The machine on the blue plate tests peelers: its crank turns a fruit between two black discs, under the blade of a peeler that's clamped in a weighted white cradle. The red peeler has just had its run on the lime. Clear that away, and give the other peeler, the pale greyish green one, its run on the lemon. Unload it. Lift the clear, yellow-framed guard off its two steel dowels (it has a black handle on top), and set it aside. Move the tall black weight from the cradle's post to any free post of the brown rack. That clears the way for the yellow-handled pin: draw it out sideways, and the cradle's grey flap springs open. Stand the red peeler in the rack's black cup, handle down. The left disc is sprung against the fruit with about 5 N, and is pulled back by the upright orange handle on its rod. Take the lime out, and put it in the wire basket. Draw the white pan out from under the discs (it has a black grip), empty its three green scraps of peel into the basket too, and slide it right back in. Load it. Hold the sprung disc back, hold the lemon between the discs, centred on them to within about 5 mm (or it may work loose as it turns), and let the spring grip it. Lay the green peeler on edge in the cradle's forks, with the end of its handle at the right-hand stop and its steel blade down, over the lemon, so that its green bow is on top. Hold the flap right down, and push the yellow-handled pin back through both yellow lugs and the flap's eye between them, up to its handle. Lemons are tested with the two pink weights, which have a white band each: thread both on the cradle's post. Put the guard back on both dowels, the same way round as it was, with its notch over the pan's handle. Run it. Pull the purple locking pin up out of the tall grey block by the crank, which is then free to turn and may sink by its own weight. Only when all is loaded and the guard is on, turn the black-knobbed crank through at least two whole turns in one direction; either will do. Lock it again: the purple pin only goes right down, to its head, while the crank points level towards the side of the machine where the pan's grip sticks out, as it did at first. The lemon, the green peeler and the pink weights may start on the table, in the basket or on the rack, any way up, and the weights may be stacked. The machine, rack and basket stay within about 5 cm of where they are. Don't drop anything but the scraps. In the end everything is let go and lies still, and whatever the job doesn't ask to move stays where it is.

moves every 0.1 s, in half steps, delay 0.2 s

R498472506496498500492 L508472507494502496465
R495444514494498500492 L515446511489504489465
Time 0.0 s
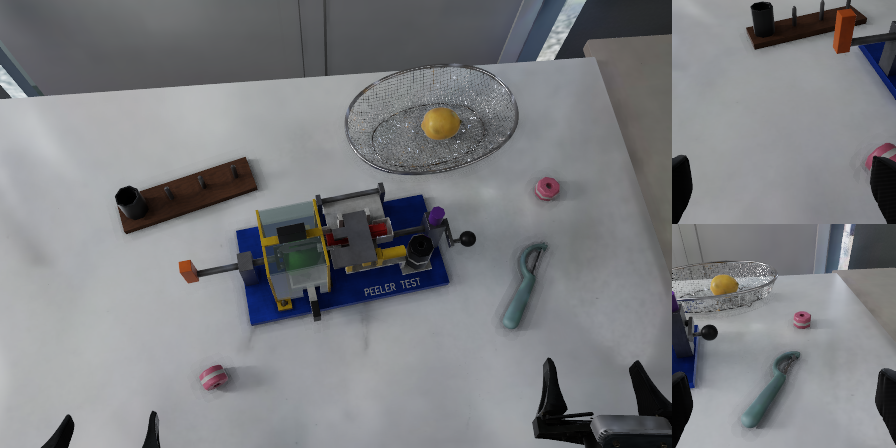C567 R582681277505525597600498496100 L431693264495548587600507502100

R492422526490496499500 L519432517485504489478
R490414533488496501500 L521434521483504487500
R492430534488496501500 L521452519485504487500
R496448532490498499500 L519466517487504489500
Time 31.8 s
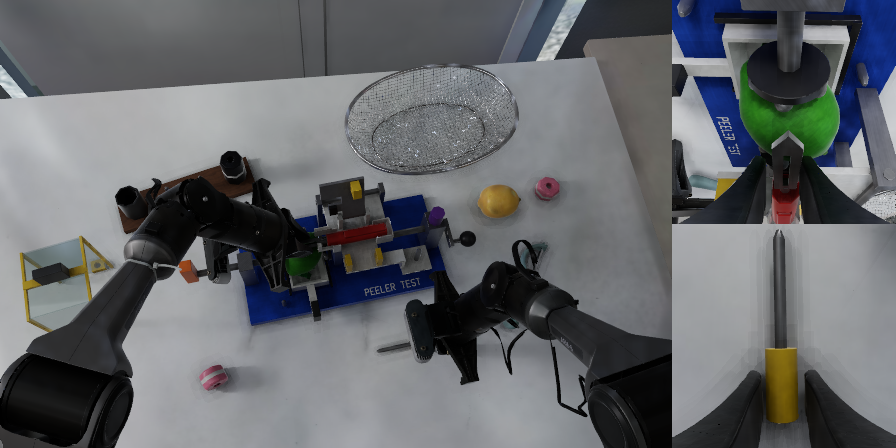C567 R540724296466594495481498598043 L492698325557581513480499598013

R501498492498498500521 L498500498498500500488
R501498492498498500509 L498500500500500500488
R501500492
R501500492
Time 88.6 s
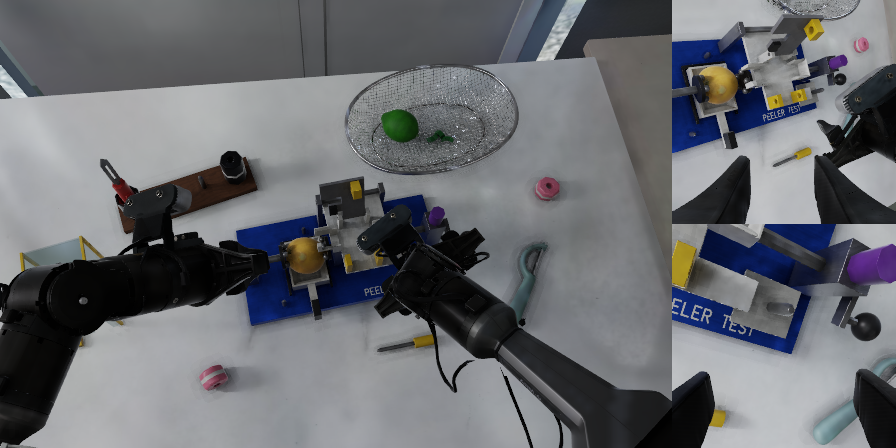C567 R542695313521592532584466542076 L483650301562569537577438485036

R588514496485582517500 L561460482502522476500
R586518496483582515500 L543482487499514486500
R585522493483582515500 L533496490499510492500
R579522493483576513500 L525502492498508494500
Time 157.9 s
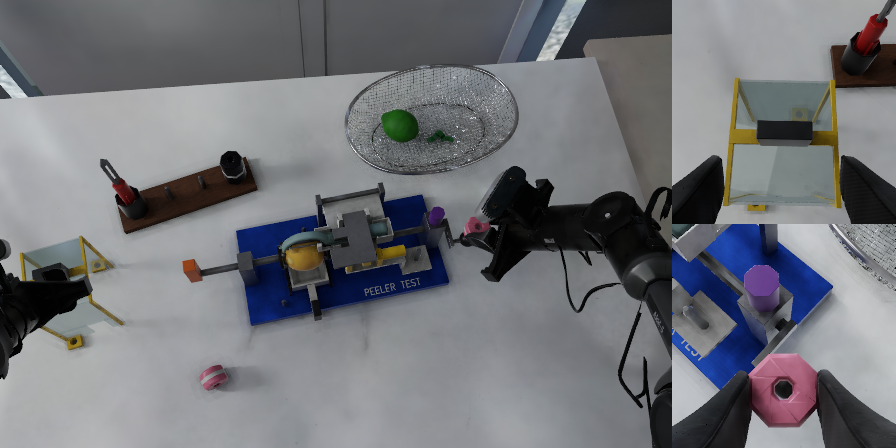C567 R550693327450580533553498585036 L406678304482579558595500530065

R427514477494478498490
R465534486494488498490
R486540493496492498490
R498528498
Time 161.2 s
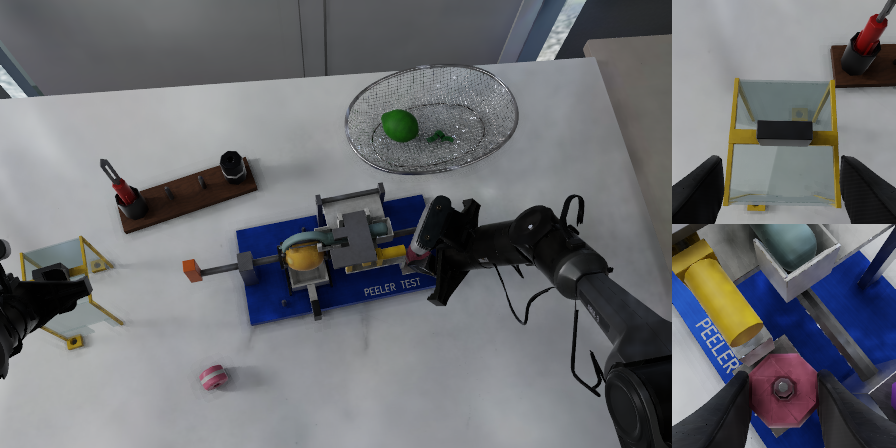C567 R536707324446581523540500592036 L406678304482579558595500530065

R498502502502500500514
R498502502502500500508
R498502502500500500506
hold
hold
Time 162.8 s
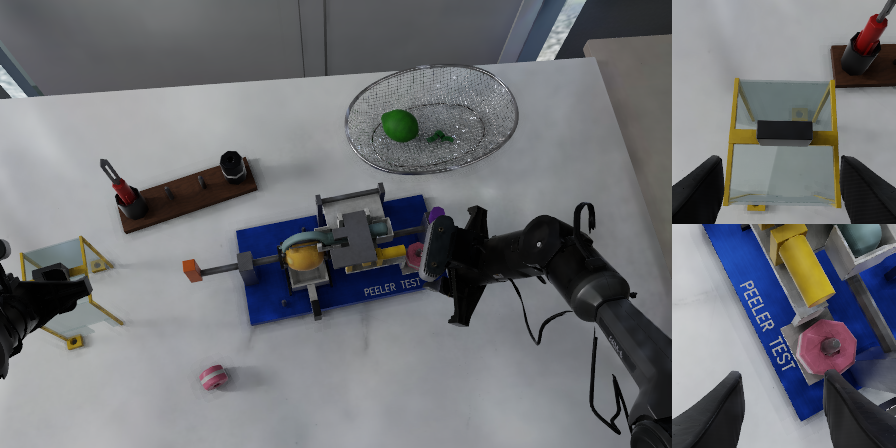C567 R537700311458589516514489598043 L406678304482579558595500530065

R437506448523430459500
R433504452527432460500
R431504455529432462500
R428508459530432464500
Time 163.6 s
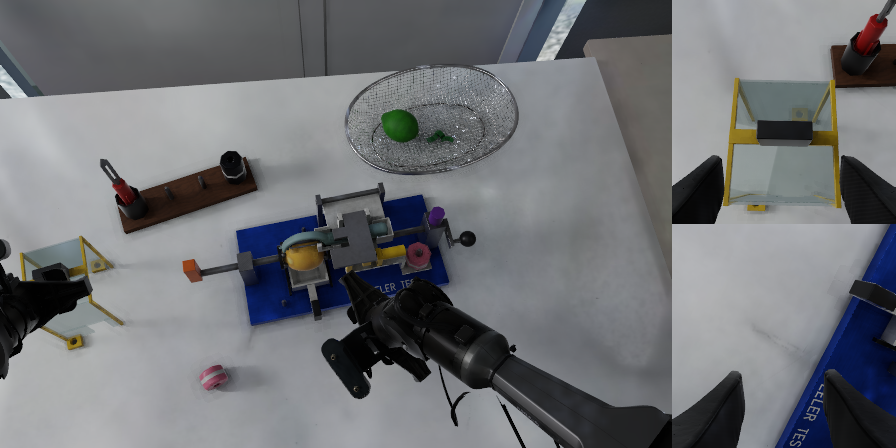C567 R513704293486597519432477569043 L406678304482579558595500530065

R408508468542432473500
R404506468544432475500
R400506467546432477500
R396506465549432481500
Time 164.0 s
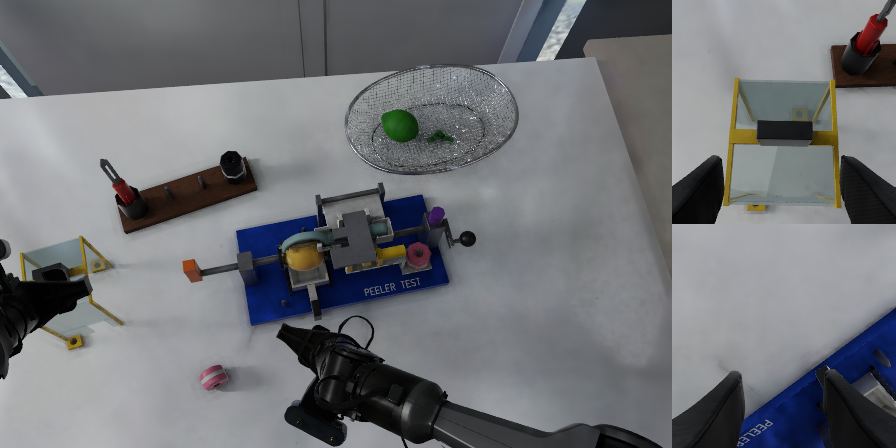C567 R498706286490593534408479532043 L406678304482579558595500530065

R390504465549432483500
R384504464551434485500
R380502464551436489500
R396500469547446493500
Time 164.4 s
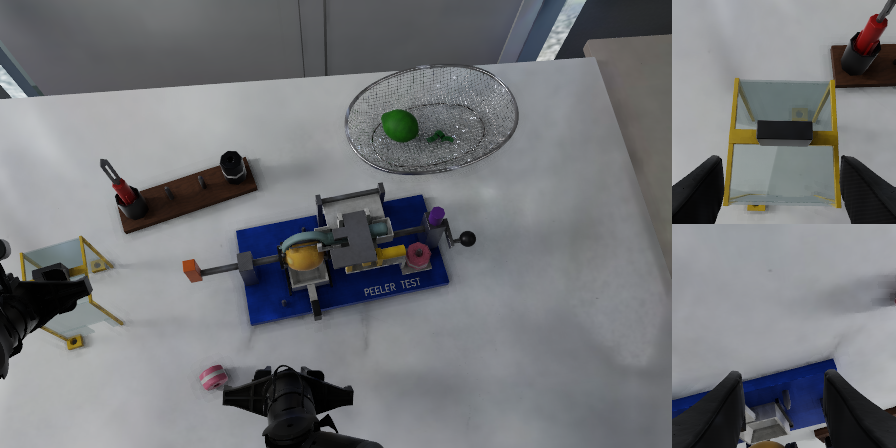C567 R480708279483584552401487489043 L406678304482579558595500530065

R409498474540454495500
R435500482530466496500
R455502489522474495500
R476500496514486497500
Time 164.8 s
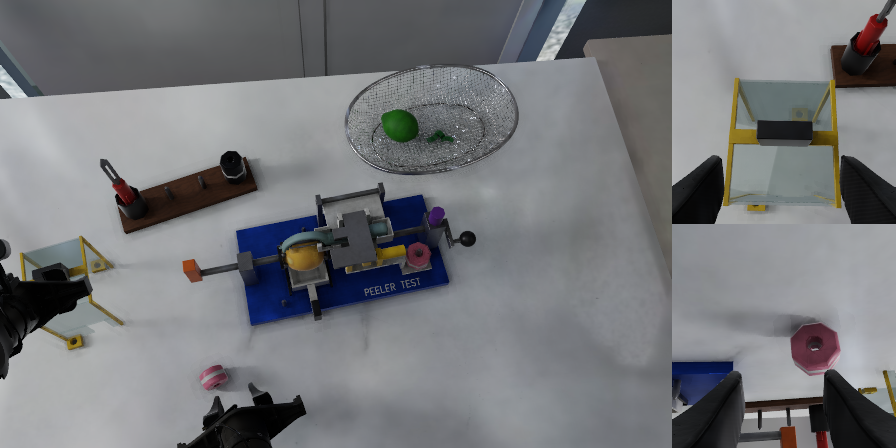C567 R464710273470573562409496459043 L406678304482579558595500530065

R486496501508492501500
R492492503
R494492504
R496494504
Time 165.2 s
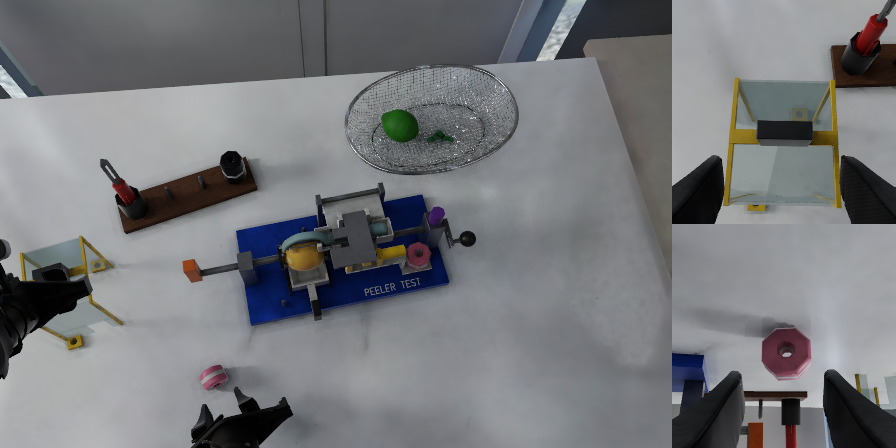C567 R462711272467570563411500454043 L406678304482579558595500530065

R496494504
R498494502
R498496502
hold
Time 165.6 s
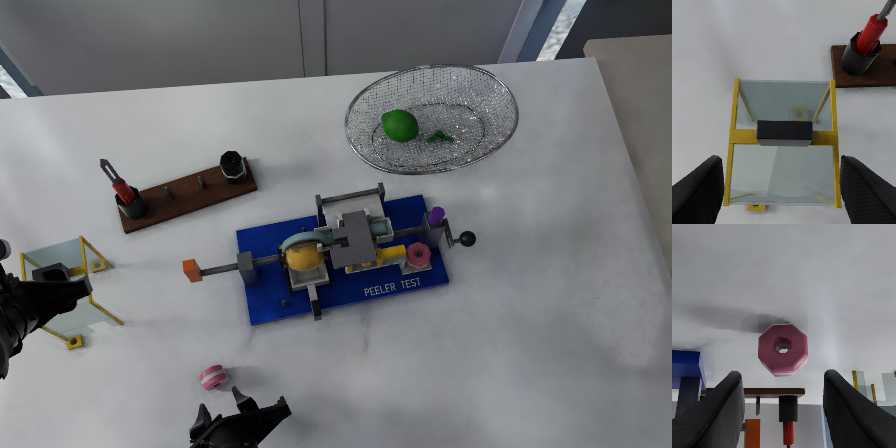C567 R461710272466569563412500453043 L406678304482579558595500530065

hold
R500498500500500500507 L497522514
R500498500500500500507 L494544526500502498500
R487510519 L491554542
R476520536502498504500 L489556547502502500500
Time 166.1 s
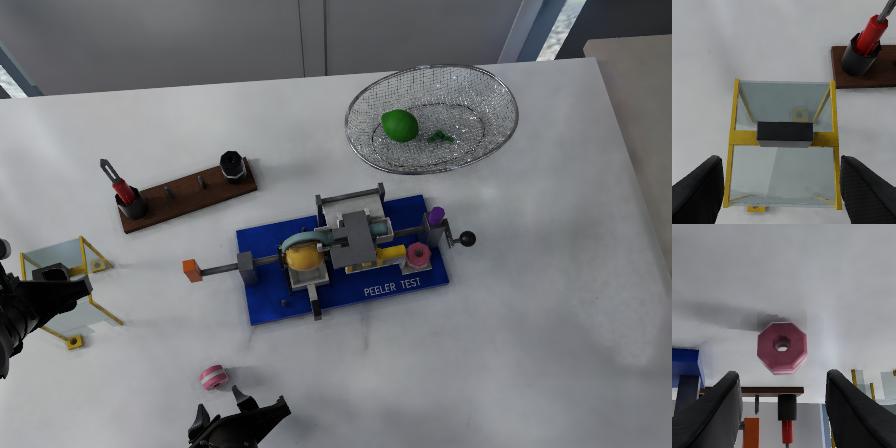C567 R461710272466569564412500453049 L405680305482579558595500530065

R471536548 L491544544
R474546554 L492534536
R483546545 L497522522
R492542536500500496500 L501514512
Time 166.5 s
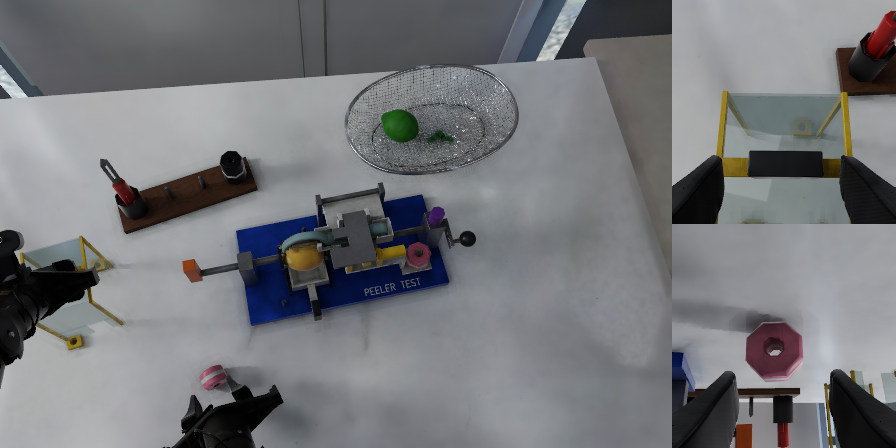C567 R457715278464568564412499452049 L403688311482579559596500529065

R499528520 L502506506
R499514512 L504504504
R500504506 L504506504
R500502506 L504506504
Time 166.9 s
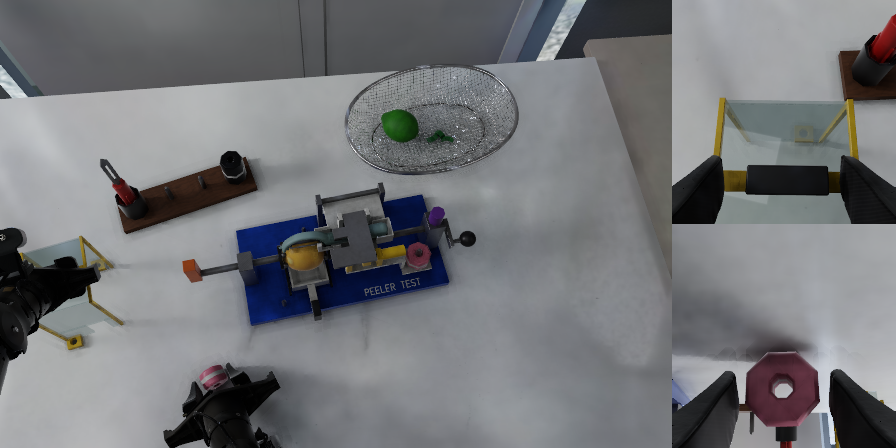C567 R457720282465569563412500452049 L403689312482579559596500529065

R500502506 L504506504
R502502506 L502502502
R502502504
hold
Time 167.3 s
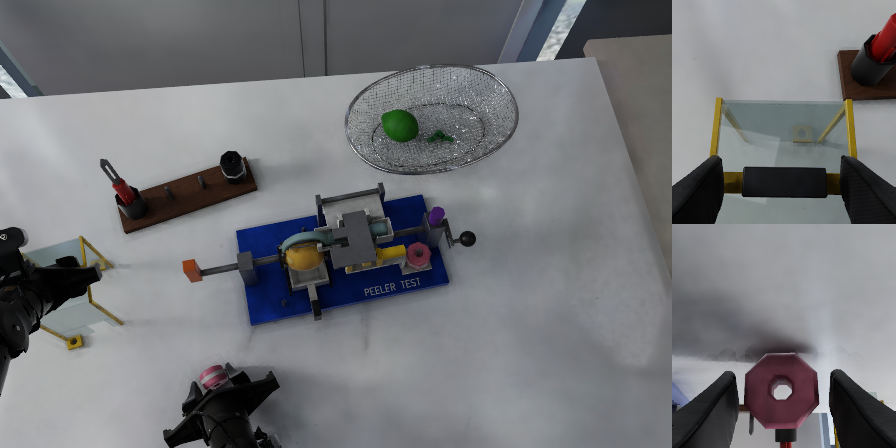C567 R456720282465569564412499452049 L403690313482579559596500530065

hold
hold
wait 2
R500500500500500500460 L500500500498502500460
R500500500500500500460 L500500500498502500460
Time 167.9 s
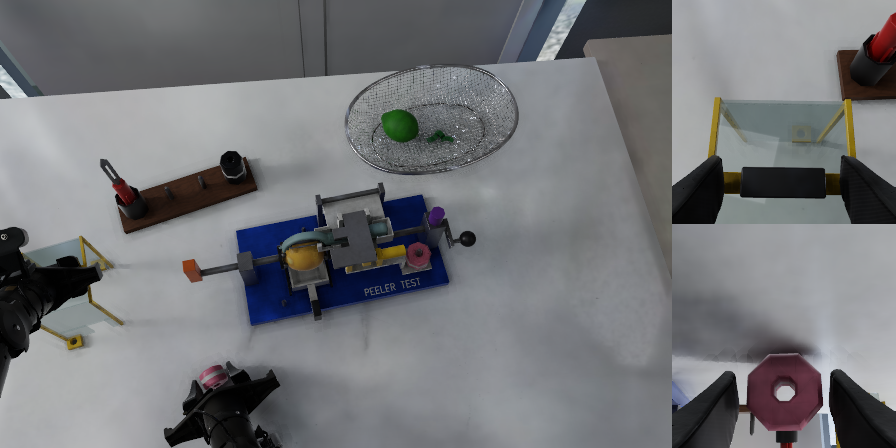C567 R456720282465569564412500452049 L403690313482579559596500529065

R500500500498500500465 L500500500498500500460
R500500500500500500465 L500498500500500500462
R500500500500500502465 L500500500500500500461
L500500500500500500461
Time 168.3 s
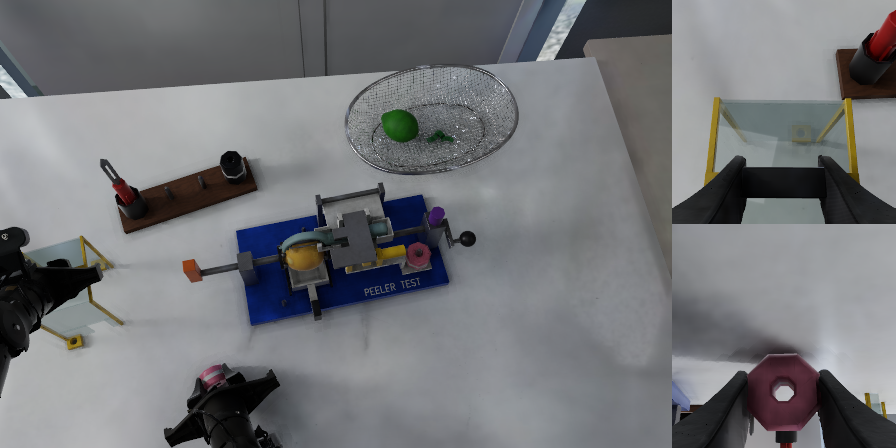C567 R456720282465569563412500452036 L403690313483579559596500529040

R504482500498502500490
R508462501
R534442508484520505490
R557428516471538514490
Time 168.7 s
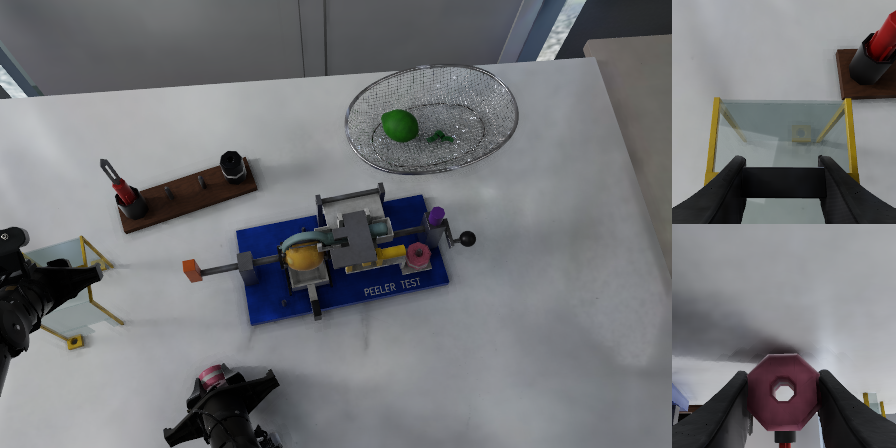C567 R456719282465570563413500451036 L403690313483579559596500529040

R579428525459554519490
R590436528452560523490
R593446526448562525490
R591450524446560527490
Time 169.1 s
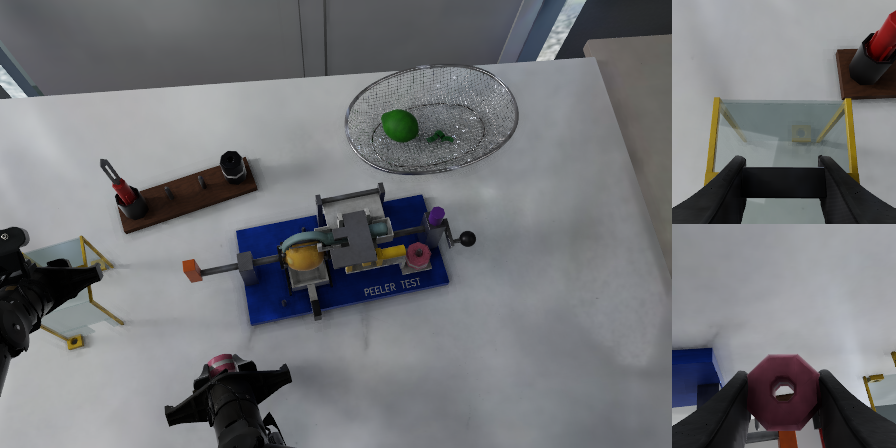C567 R465707286471577557405483475036 L403690313483579559596500529040

R589454522446560529490 L500470502
R587454520446558529490 L502442504502500500490
R585456520446558531490 L536428504504504500490
R583458519446556533490 L568416508508508503490
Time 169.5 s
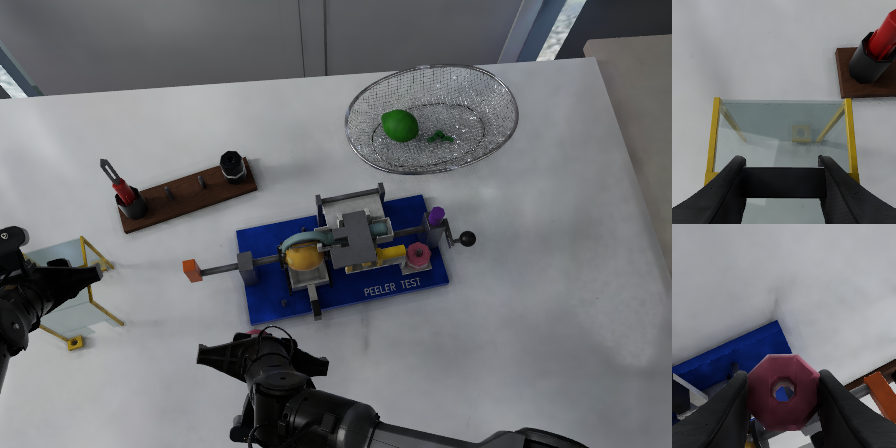C567 R479698292475587543407466516036 L404689312484581556596499529040

R583460521448556537490 L606428511510512503490
R581462521449558539490 L627444512510514501490
R579466523451558539490 L635458515508510499490
R577468523451558541490 L637466519508506499490
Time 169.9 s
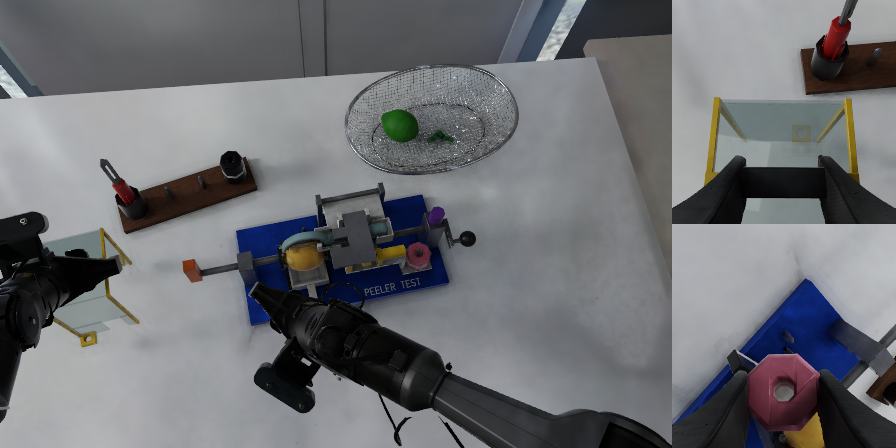C567 R493691298470591527427459555036 L419680313487581557598500522040

R576472527453558541490 L633468525510502499490
R576476529455558543490 L630474530510500497490
R576480533457558543490 L630480532508498497490
R578484537459558545490 L630482532506498496490
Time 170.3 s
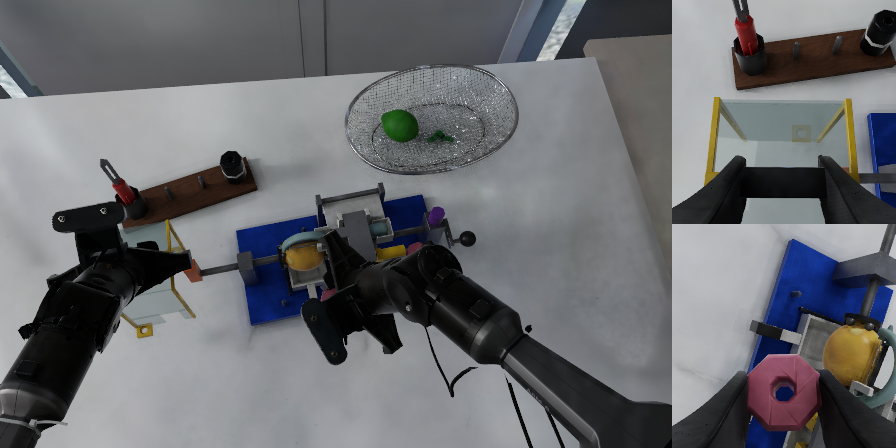C567 R507687304457589518460464585036 L442678316489580559598500518040

R579492543461560546490 L630480532506496496490
R581500547463562546490 L630480532506496496490
R582516557463560542490 L626480530506498498490
R584530566465558540490 L622480528506498498490
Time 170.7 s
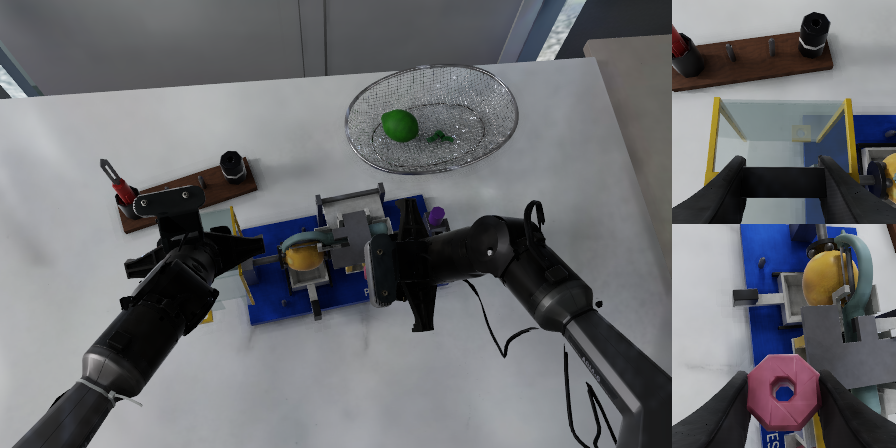C567 R522686313444581519501478598036 L464678321489580559598500518040

R565546554472546530490 L601484523
R546554537476532523490 L581488519506498498490
R521546519487516515490 L553500513504498498490
R505536514495508510490 L538508508
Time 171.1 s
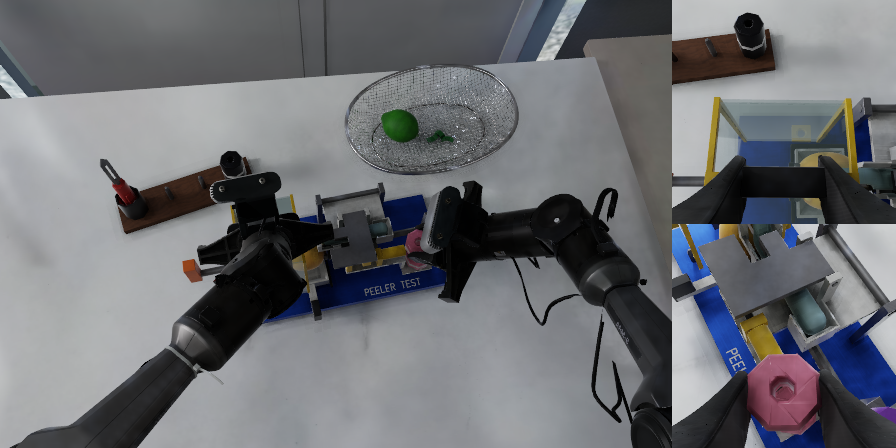C567 R535693323437574524532496595036 L483678324489580559598500518040

R498520506500504506490 L518502507
R496510502 L508492507
R496504500 L504488506
R496502498 L502488504
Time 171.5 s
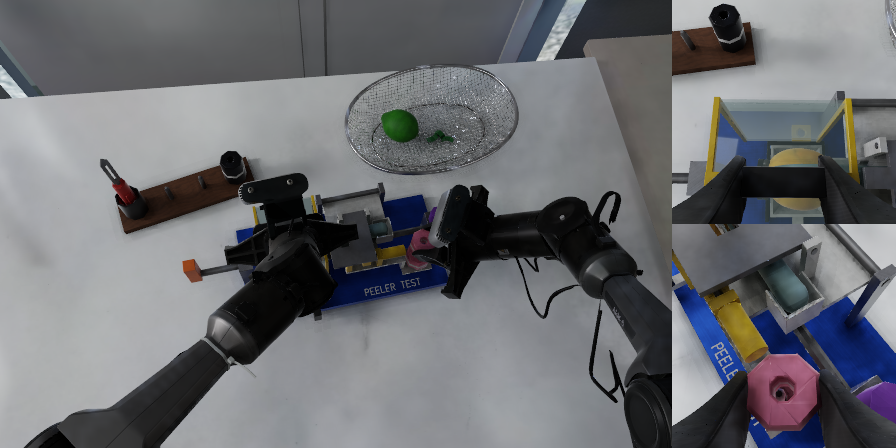C567 R536697325436573525534498594036 L487681325489580559598500519040

R496504498 L502486504
R496502498 L502488504
R496502498 L502488504
L502490502
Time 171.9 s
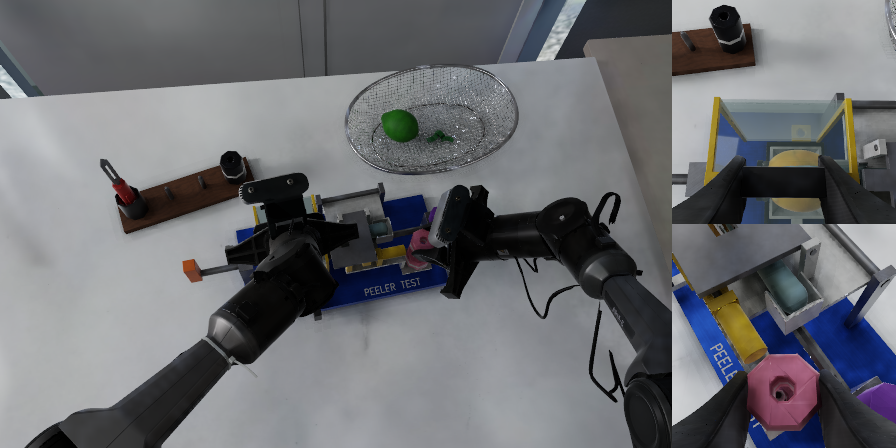C567 R536697325436572525535498594036 L487681325488580559598500519040

L502492502
L500494500
L500496500
hold
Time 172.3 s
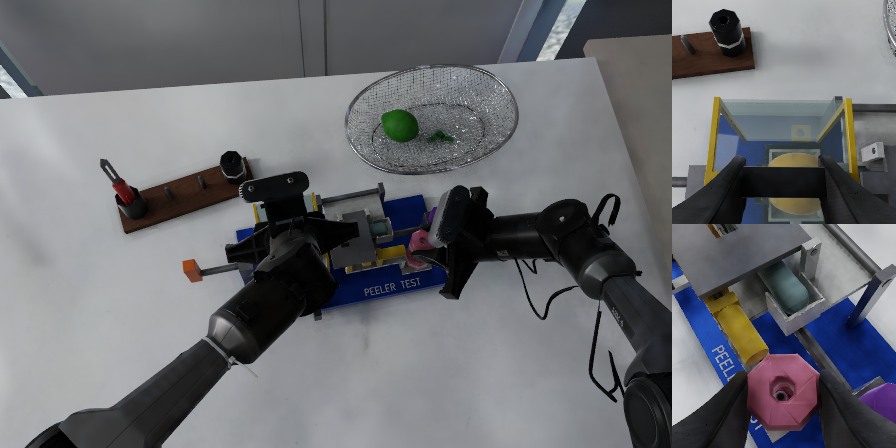C567 R535697324435572525535499594036 L487680326489579560598499519040

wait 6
R498504496 L500506500498500502490
R498508494498500500490 L500510502
R498512496 L498514500
R496510498 L498518500
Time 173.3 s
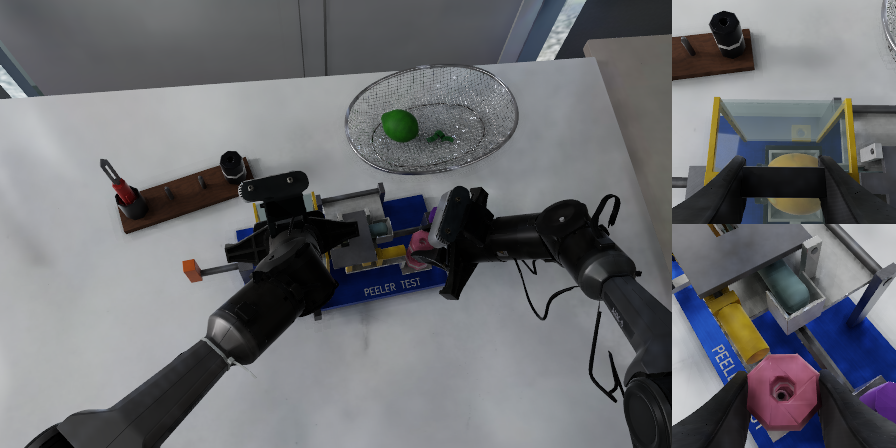C567 R535698324435572525536499593036 L487680326489579560598499519040

R498510498 L498522500
R498510500 L498526498
R498512498 L496528498
R498514498 L498530498
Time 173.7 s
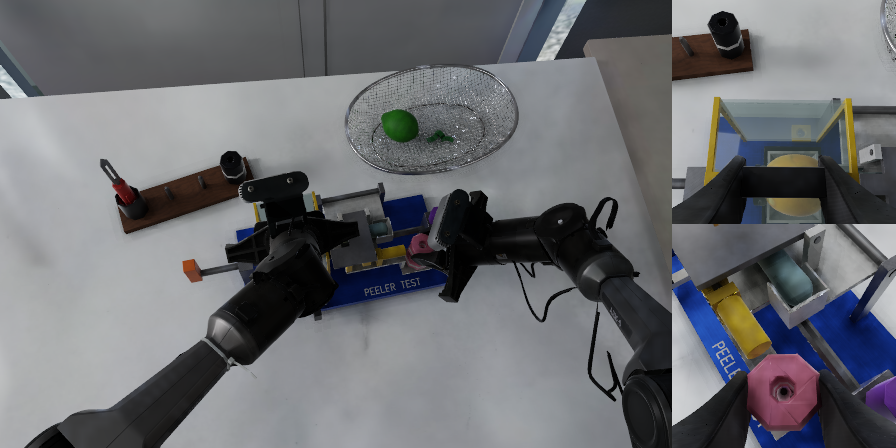C567 R536699324436572525536500593036 L487680326489579561598499519040

R500516500 L498532498
R500520500 L498534500
R498514500 L500532500
R498506502 L502526502
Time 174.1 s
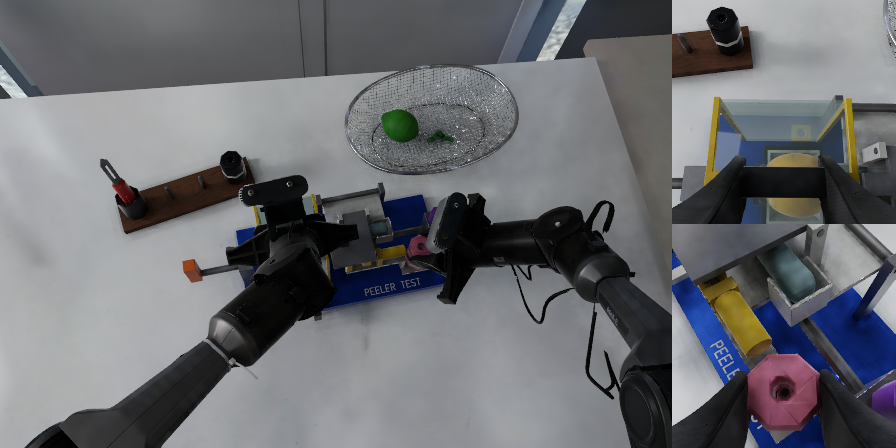C567 R535702324435572525536500593036 L487683326489579561598498519040

L502522502
L500518500
L500514500
L500512500
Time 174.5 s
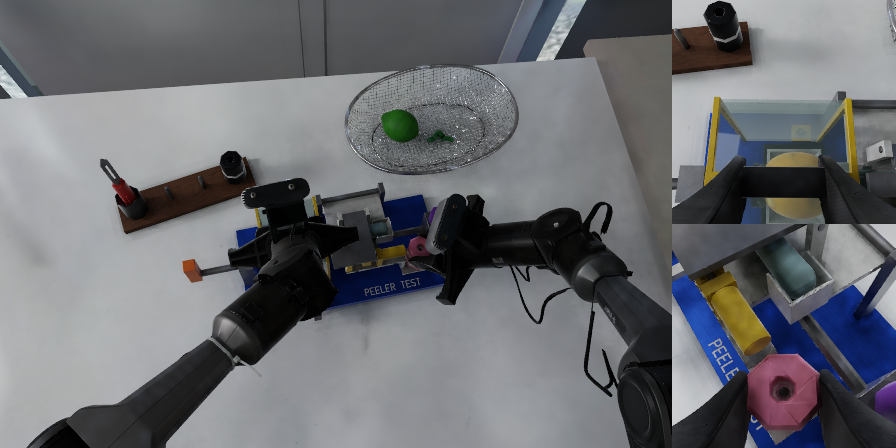C567 R535702324435572525536500593036 L487685326489579560598499519040

L500512500
L500510500
L500508500
hold
hold
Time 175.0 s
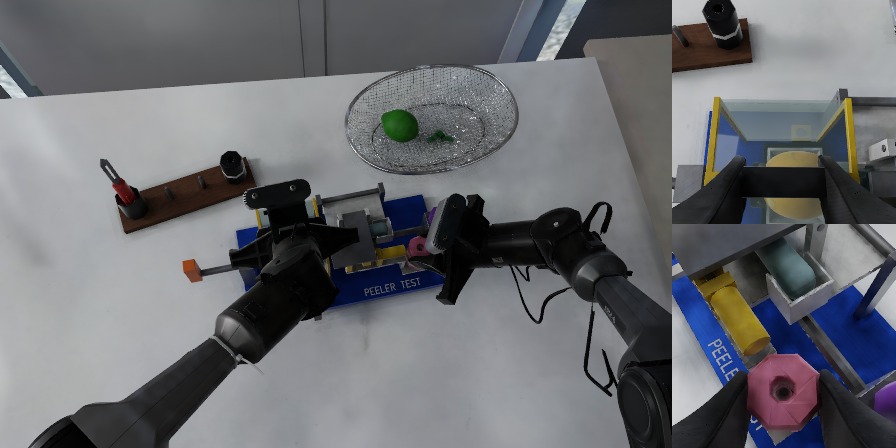C567 R535702324435572525536499593036 L487686326488579560598500519040

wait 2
R500500500500498500514 L498500500500500500517
R500500500500498500507 L498500500500500500517
R500500500500498500505 L498500500500500500515
R500494500
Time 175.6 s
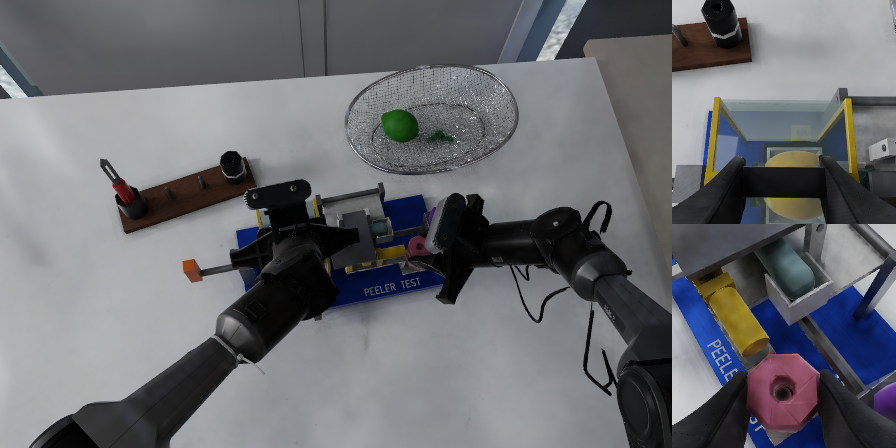C567 R535703324435572524536501593044 L487686326489579560598500519054

R498490500 L498502498
R498490500 L498502498
R498490500 L498502498
R514474493 L498502498
R529460486 L498502498
R545442487498508502500 L498502498
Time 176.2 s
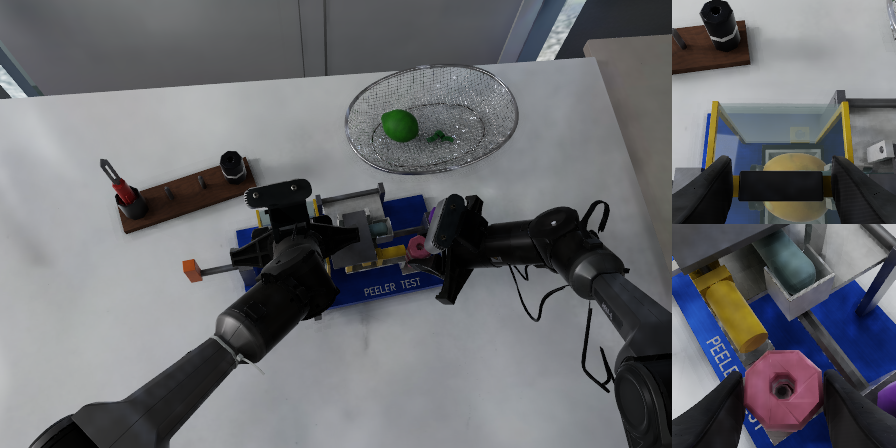C567 R535703324435572524535500594042 L487686326489579560598500519055

R555432492492518503500
R548442501473542508500
R540456509457564515500
R531476514445578520500
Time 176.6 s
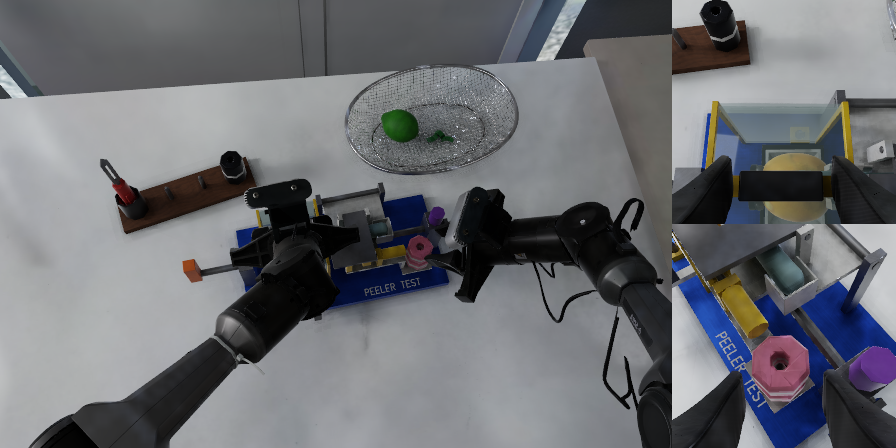C567 R542692323436572527542503591042 L487686326489579560598500519055

R529488514440582522500
R531496518438582522500 L501486484
R533498520440584522500 L502470470
R533502520442584522500 L517456457496514498500
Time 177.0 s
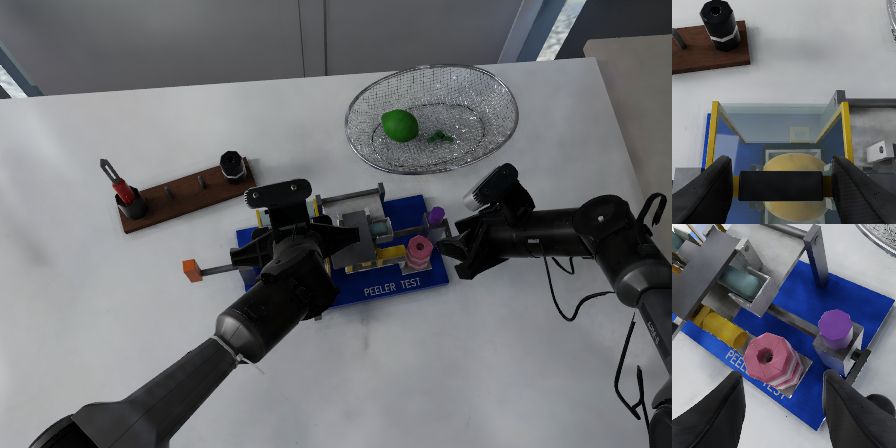C567 R545689324441575529572534560042 L488685326489579561598499519055

R533508520442586524500 L529450452492530495500
R533512520442586524500 L549456461488552493500
R533516522442586524500 L564464474489568491500
R535520522442586522500 L579478489495578490500
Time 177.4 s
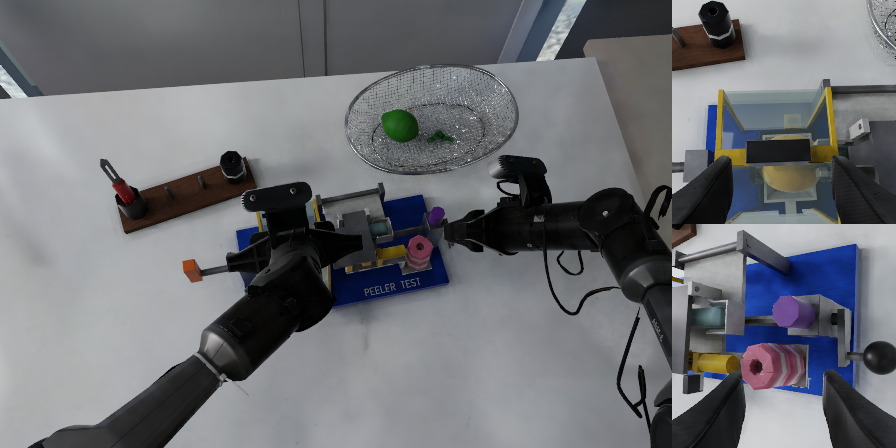C567 R548688325445578530583556509042 L490677319498581558600497508055

R535524522444588522500 L588482504501580488500
R535526522444588522500 L601490519509582489500
R535528524446588523500 L612500527515582489500
R535536522447588521500 L625520544523580489500
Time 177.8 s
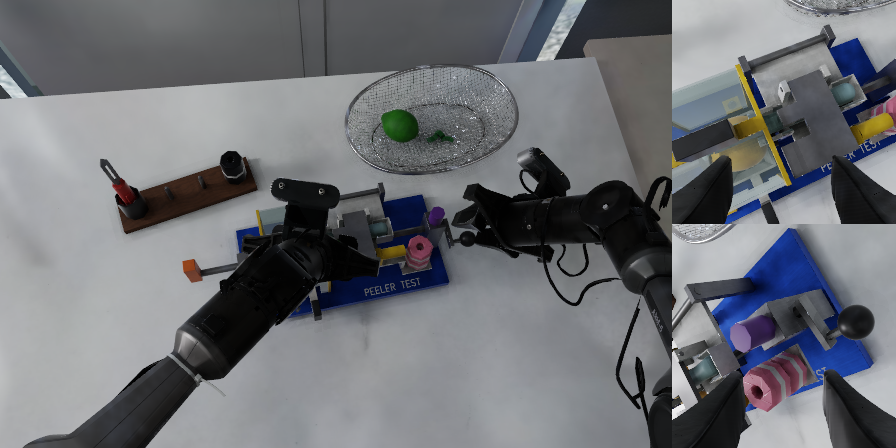C567 R551691327449581529567558454042 L503675318526583549594492466055

R535542518445590518500 L633532555529576488500
R527564510447580517500 L634538565535568488500
R520580501451572515500 L632542571537558486500
R504582500467546508500 L610542563531540490500
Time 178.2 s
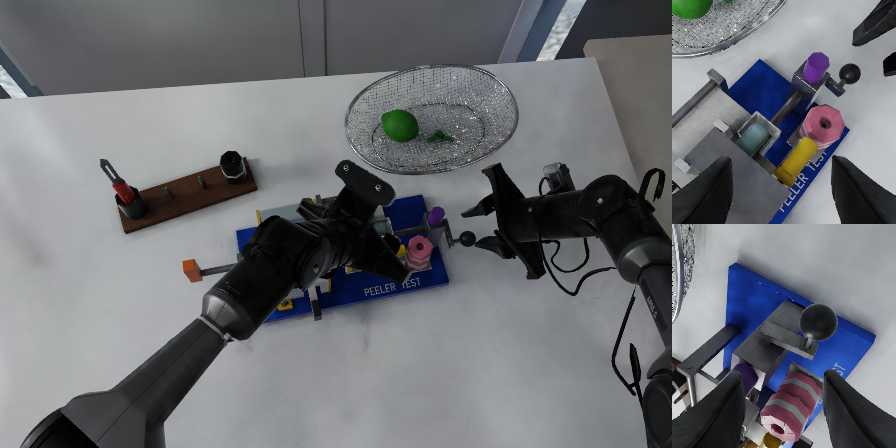C567 R554696330454585525530542414042 L523681324550576540569493428055

R492580499482526503500 L589542556523524491500
R486562507494510500500 L565538544514512495500
R481546513500506500500 L556536536508506497500
R489530511 L542534525
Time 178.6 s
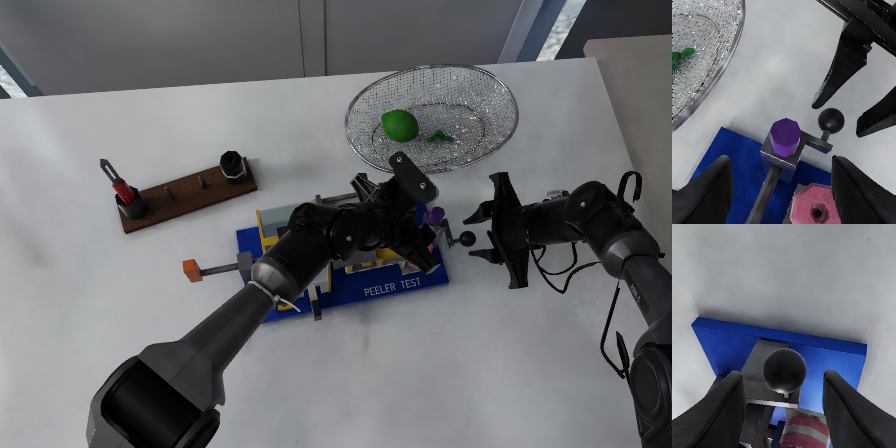C567 R554707330456587522513530405042 L537690334560570539555499416055

R496518506 L533534518502500500500
R500514502 L521522511
R502512500 L514510507
R502512500 L508500505
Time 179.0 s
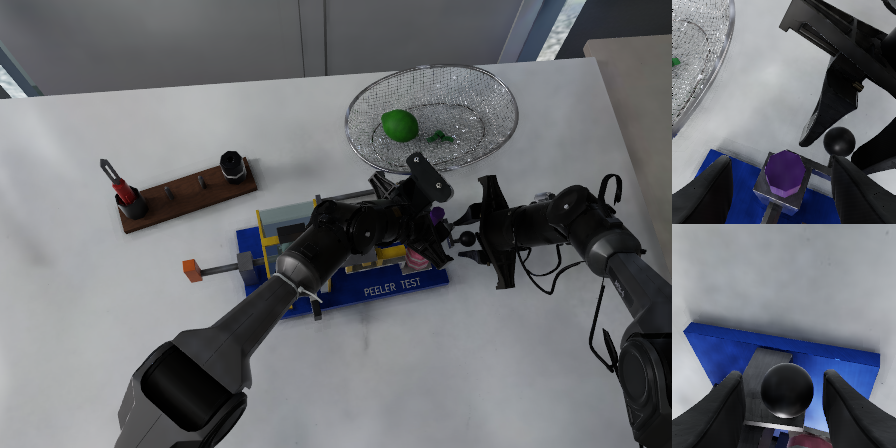C567 R552709332456587523513531406042 L542696337561569539554500416055

R502512498 L508498503
R500510498 L508498503
R500508498 L506500502
L506500502
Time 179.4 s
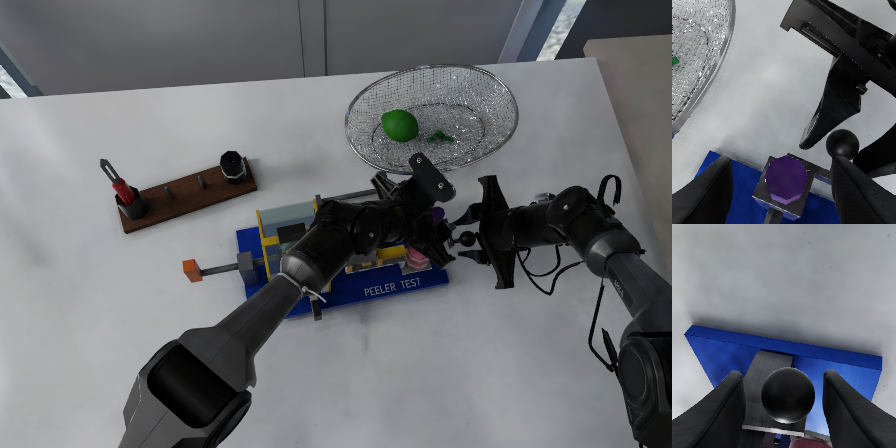C567 R552710332456587523512531406042 L542696337561569539554500416055

L504500502
hold
hold
hold
